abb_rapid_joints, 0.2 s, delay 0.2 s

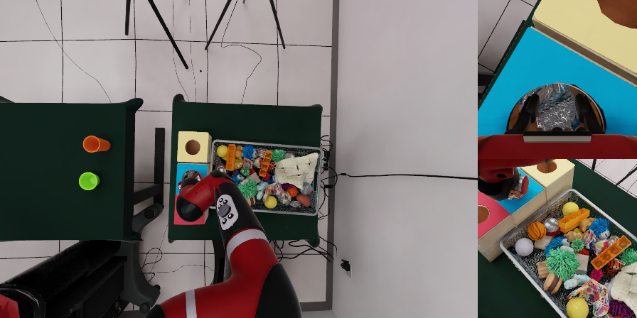R joints -8 -37 18 104 -41 8 116, 591 219 116, 34 16 -93, 43 -90 0, 41. Camera 656 29 1036, 0 -2 -100, -2 -100 2
MoveAbsJ [-7.8,-37.0,18.1,103.7,-41.2,7.6,115.5], vmax, fine, tool0;
g_MoveTo 41.2;

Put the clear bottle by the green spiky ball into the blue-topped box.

MoveAbsJ [-9.1,-40.5,19.2,106.8,-40.4,8.3,115.1], vmax, fine, tool0;
g_MoveTo 41.0;
